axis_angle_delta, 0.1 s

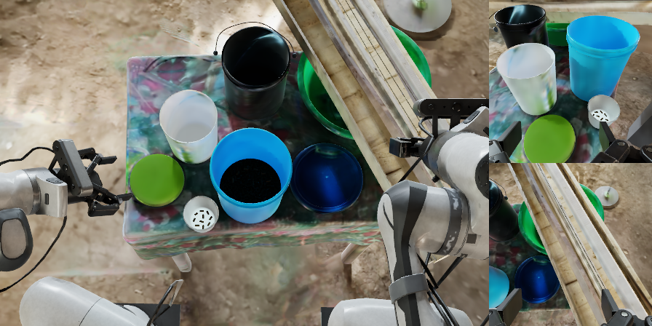R 346 -332 392, 48 1 -88, 2 -100 -1, 88. L 318 266 228, 34 -70 -62, -89 -45 2, 88. Camera -75 -2 1471, 33 1 -94, 2 -100 0

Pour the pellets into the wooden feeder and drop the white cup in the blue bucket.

left position: -0.4 -2.3 -5.3; rotation: -0.26 -0.15 -0.95 20.4
